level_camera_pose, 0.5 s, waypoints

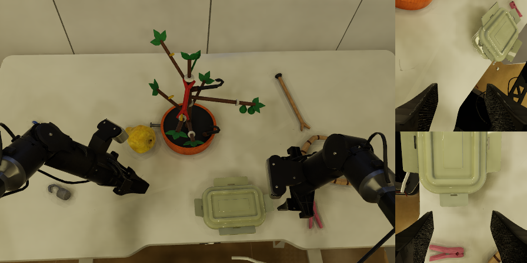R 203 746 285, -28 96 5, -7 -7 100, 65. L -110 714 292, 64 77 1, 62 -51 -60, 52. Camera 855, 2 86 50, 100 -3 0
R551687321472596505493493600065 L473679323564577501562449440052

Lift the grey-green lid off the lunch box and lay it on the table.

R552687319469595498493500600066 L490687312535594498521490403066
